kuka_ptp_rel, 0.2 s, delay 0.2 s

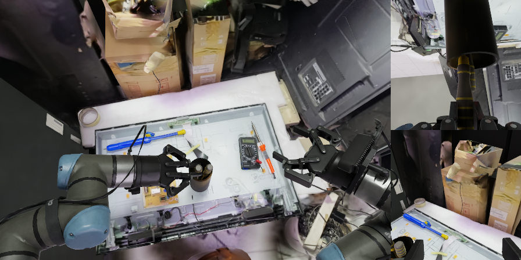R joints -74 -75 -136 8 111 -9, 488 -205 373, 74 57 -35, 61 -79 0, 87. L joints -80 -92 -111 -88 28 -62, 479 12 281, -1 -88 -47, 100 -5 7, 20. Camera 307 44 921, 41 -7 -91, -18 -98 0

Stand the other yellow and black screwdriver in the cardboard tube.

R: GRIP(87.5)
L: PTP_REL {A1 -0.04, A2 -0.48, A3 -0.55, A4 1.10, A5 -0.02, A6 -0.09}
L: GRIP(0.0)
